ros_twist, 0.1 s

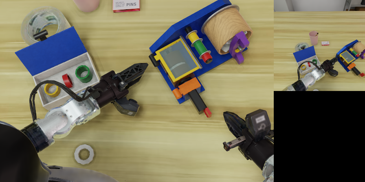R 203 -262 71, 74 55 -39, -45 83 33, 0. L 311 -77 51, 63 -72 -29, 5 -34 94, 34. Camera 1 -204 877, 30 15 -94, 6 -99 -14

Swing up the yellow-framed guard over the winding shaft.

right_twist: {linear: {x: 0.000, y: 0.000, z: 0.000}, angular: {x: 0.00, y: 0.00, z: 0.00}}
right_gripper: {position: 0.000}
left_twist: {linear: {x: 0.000, y: 0.000, z: 0.000}, angular: {x: 0.00, y: 0.00, z: 0.00}}
left_gripper: {position: 0.034}
